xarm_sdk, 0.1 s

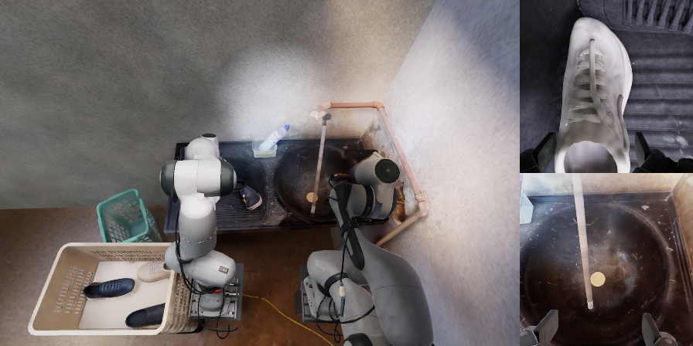R 348 -302 261, 46 0 -89, 0 -100 0, 89. L 417 327 -56, -41 9 -91, 0 -99 -11, 84. Camera -184 33 1157, 52 2 -85, 3 -100 0
right.set_servo_cartesian([347.6, -301.9, 260.9, 180.0, -27.2, -0.1])
right.set_gripper_position(848)
left.set_servo_cartesian([417.1, 326.8, -55.7, -173.3, 24.1, 3.0])
left.set_gripper_position(805)

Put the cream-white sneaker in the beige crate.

right.set_gripper_position(849)
left.set_servo_cartesian([420.3, 331.8, -60.9, -172.4, 23.9, 2.7])
left.set_gripper_position(810)
